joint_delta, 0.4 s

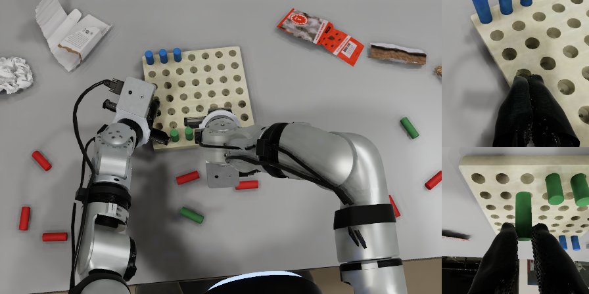R joints -92 -19 117 15 -17 4 45, 368 -9 78, 51 -5 -86, 5 100 -2, 12. L joints -42 15 -18 52 -12 25 -20, 437 104 24, 72 -36 -60, -46 -89 -1, 0. Camera 7 31 963, 34 -4 -94, -11 -99 0

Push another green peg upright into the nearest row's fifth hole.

R525520508519491513491488 L505498498504500508502500
